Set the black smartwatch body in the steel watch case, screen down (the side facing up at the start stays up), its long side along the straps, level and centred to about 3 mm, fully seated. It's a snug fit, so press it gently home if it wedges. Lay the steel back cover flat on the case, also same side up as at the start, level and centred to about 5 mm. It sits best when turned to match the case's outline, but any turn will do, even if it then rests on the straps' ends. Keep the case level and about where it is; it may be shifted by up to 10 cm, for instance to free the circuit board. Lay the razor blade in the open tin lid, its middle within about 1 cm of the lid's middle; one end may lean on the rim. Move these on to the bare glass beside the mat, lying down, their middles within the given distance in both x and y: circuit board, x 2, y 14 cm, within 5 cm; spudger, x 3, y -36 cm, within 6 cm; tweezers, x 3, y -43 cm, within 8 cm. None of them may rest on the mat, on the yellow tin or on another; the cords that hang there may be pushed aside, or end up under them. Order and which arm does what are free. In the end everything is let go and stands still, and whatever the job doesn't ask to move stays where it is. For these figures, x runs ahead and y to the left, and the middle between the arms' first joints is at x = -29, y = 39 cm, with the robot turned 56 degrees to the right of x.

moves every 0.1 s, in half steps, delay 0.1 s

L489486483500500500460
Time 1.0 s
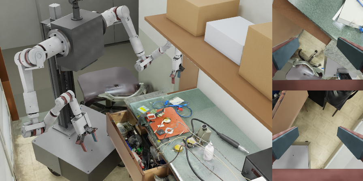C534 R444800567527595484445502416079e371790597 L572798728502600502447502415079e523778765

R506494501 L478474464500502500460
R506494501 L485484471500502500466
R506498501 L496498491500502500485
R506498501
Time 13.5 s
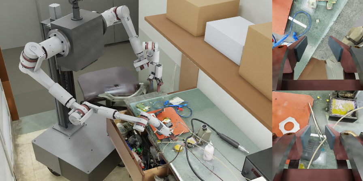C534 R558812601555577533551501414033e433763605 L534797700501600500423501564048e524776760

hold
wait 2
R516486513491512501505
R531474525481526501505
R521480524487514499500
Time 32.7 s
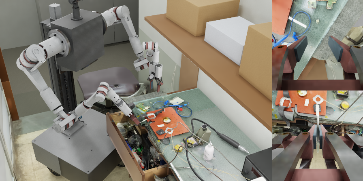C534 R505784601551585515543491410005e411781606 L534797700501600500423501564048e524776760

hold
R517508479502510499496e502498499
R563526429503534501496e516490494
R600548377504558502496e532478490
R608558353500564500496e538472489
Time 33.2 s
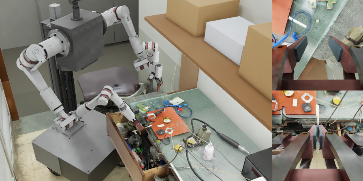C534 R514789590553585507526492404005e412780605 L534797700501600500423501564048e524776760

R587558364496556501496e534474489
R551540410496536501496e525480490
R519514468498512501496e511492495
R504502495
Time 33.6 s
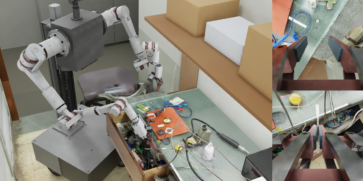C534 R528799566551585487492490401005e418776603 L534797700501600500423501564048e524776760

hold
hold
hold
R510504501e503498501
R533514499e516490502
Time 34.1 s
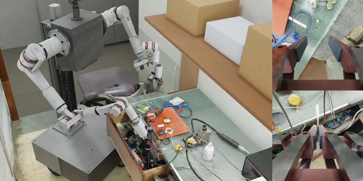C534 R529799566551585487491490401005e419775603 L534797700501600500423501564048e524776760

R559528499502500499496e528480503
R577540504e538472503
R583546509e544466504
R581548513e545462506
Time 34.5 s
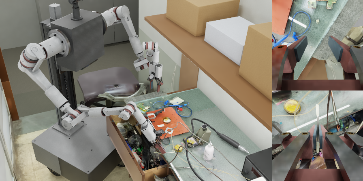C534 R542806566552585487491491401005e424771604 L534797700501600500423501564048e524776760

R569544514e541464504
R553536515e532470505
R533522509e521480503
R512508504e508492502
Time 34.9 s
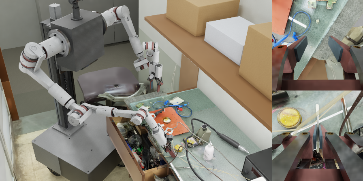C534 R555814568552585487491491401005e432765605 L534797700501600500423501564048e524776760

hold
hold
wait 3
R501500502498500501514
R500500500498500501512
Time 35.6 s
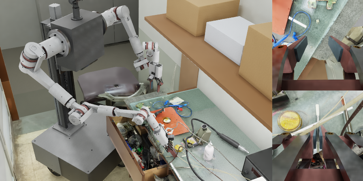C534 R556814568552585487491490401006e433764605 L534797700501600500423501564048e524776760

R500500500500500500510
hold
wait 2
R488478503
R474460508
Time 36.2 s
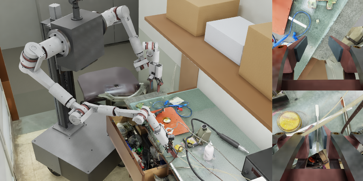C534 R556813568552585487491490401015e433764604 L534797700501600500423501564048e524776760

R454454492499488510536
R437456478499476520536
R434454467497472521525
R434452467498472523506
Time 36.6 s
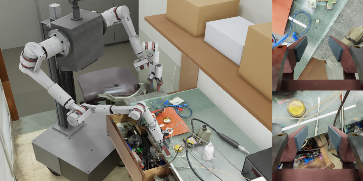C534 R545806567543590493505490401048e432763600 L534797700501600500423501564048e524776760

R433452465498474523500
R436450466497474521500
R464472479499486513500
R493490490
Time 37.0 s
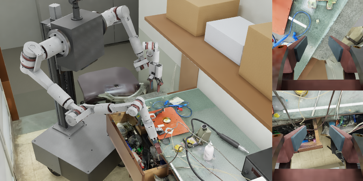C534 R532796561530595499525491404051e433756591 L534797700501600500423501564048e524776760

hold
hold
hold
R511512534502494503500e510500515
R530538617503482512500e535490551
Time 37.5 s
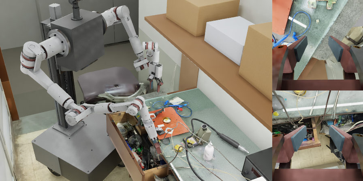C534 R531796561529596500526492404051e435754591 L534797700501600500423501564048e524776760

R542562706502470525500e559478591
R534568744498462530500e567468614
R515554719496464527500e555468610
R500534647498476518500e533476577
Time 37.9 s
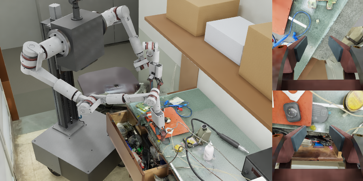C534 R537808602511599505547499412051e444751607 L534797700501600500423501564048e524776760

R500512560497490507500e514490532
R501500512
hold
hold
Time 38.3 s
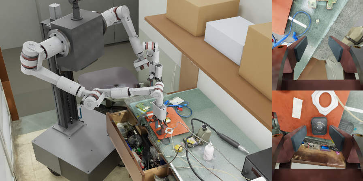C534 R538811615505600504554501416051e448748615 L534797700501600500423501564048e524776760

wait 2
R502506499e500498500
R505518497500498500500e502496503
R506520498e503494505
R503510501e502496503
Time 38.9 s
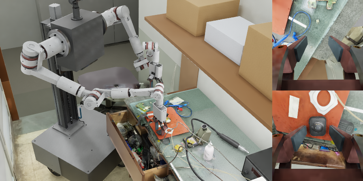C534 R538814614505600504554500416051e448748615 L534797700501600500423501564048e524776760

hold
hold
hold
hold
R500496500500498500477
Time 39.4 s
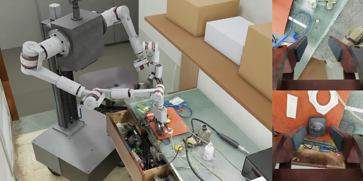C534 R538814614505600504554501416051e448748616 L534797700501600500423501564048e524776760

R500494500500498500476
R500498500500500500484
R500500500500500500491
R500500500500500500491
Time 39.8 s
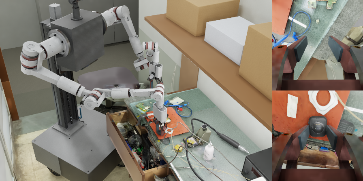C534 R538814614505600504555500416038e448748616 L534797700501600500423501564048e524776760

R501500502500500500491
R500482500
R500464500
R487448535500516500490
R469438572500532500490
R482464553500518500490
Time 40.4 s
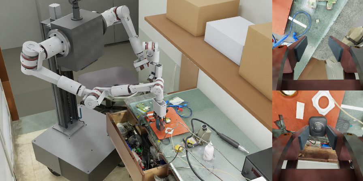C534 R536804618505600503547500412038e449747617 L534797700501600500423501564048e524776760

R497494517
hold
hold
hold
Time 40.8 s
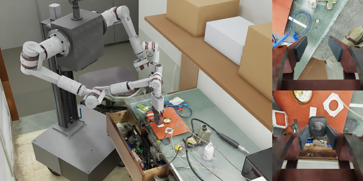C534 R535802623505600503543501410038e448750621 L534797700501600500423501564048e524776760

hold
R497502509500504500490e496508505
R485508539499510498490e488522515
R470516573499516498490e477538527
R457520601500518500490e472546538
R452518607500516500490e471544539
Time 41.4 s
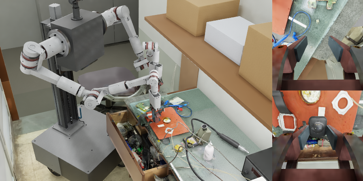C534 R531804633506600502534499406038e445754624 L534797700501600500423501564048e524776760

R454516596500512500490e473538535
R467510566502508499490e481524522
R486504526e492510510
R498502504
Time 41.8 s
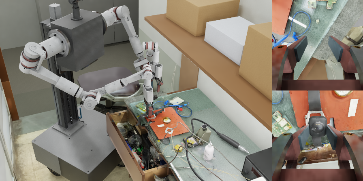C534 R523806650507600502526500403038e440761630 L534797700501600500423501564048e524776760

hold
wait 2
R506506501e502496506
R515520504500496500490e503494515
R516524509e504494517
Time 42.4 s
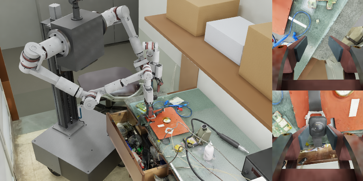C534 R524807650507600502526500403038e440761631 L534797700501600500423501564048e524776760

R507512507e502496511
R501502502
hold
hold
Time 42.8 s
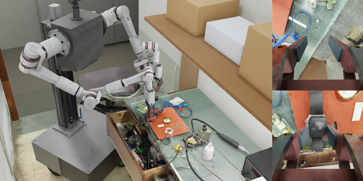C534 R525810651506600502527500404038e440761633 L534797700501600500423501564048e524776760

hold
R501504502e502498503
R502512503e500500507
R502512506e500500507
R501506504e501498504
hold
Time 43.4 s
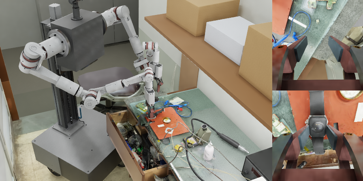C534 R525811651507600502527500404038e440761634 L534797700501600500423501564048e524776760

hold
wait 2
R500500500500500500514
R500500500500500500509
R500500500500500500506
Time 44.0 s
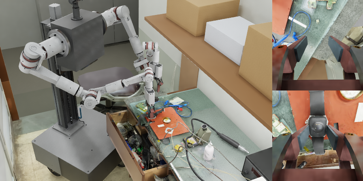C534 R525811651507600502527500404043e440761634 L534797700501600500423501564048e524776760

hold
hold
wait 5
R508488502
R517476503
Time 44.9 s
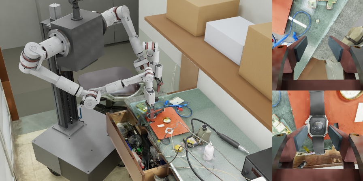C534 R525812652506600502527500404046e440761634 L534797700501600500423501564048e524776760

R511484502500500500463
R503494501500500500463e508492490
R500498500500500500475e505496489
R501500497498500501494
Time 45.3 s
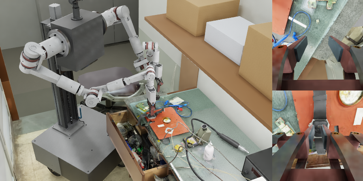C534 R527809653506600503528501404011e442759634 L534797700501600500423501564048e524776760

hold
hold
hold
hold
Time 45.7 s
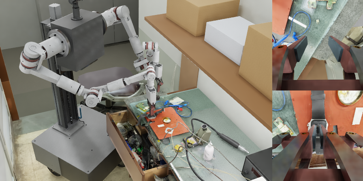C534 R527809652506600502527500404007e442758633 L534797700501600500423501564048e524776760

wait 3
R500506500e497504502
R500516500e492508510
R500518500e491510511
R499510503e494508506
hold
hold
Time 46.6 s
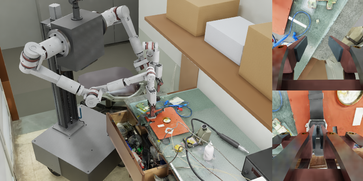C534 R528811652506600502527500404007e442758635 L534797700501600500423501564048e524776760

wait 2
R500478500
R500456500
R498472501
R502492499
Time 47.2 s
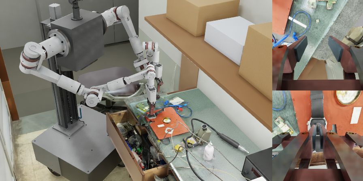C534 R527807652506600502527500404007e443758634 L534797700501600500423501564048e524776760

hold
hold
R496496491502502499500e496506493
R486490461502510499500e488516479
R470484419504522499500e479528461
